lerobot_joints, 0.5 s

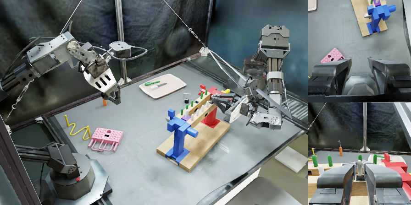R joints 40 37 -7 -74 117 126, -103 -59 200, 98 18 1, 18 -98 -2, 7. L joints -6 -50 28 1 85 -1, -11 295 304, -3 -46 -89, -100 9 -1, 29. Camera -573 586 755, 63 -49 -60, -62 -79 0
{"right_j1.pos": 40.4, "right_j2.pos": 37.0, "right_j3.pos": -7.2, "right_j4.pos": -73.9, "right_j5.pos": 116.7, "right_j6.pos": 126.0, "right_grip.pos": 12, "left_j1.pos": -5.8, "left_j2.pos": -50.4, "left_j3.pos": 27.8, "left_j4.pos": 0.6, "left_j5.pos": 85.1, "left_j6.pos": -0.9, "left_grip.pos": 46}

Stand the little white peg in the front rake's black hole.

{"right_j1.pos": 40.2, "right_j2.pos": 37.9, "right_j3.pos": -6.3, "right_j4.pos": -73.3, "right_j5.pos": 115.8, "right_j6.pos": 127.2, "right_grip.pos": 0, "left_j1.pos": -5.8, "left_j2.pos": -50.4, "left_j3.pos": 27.8, "left_j4.pos": 0.6, "left_j5.pos": 85.1, "left_j6.pos": -0.9, "left_grip.pos": 46}
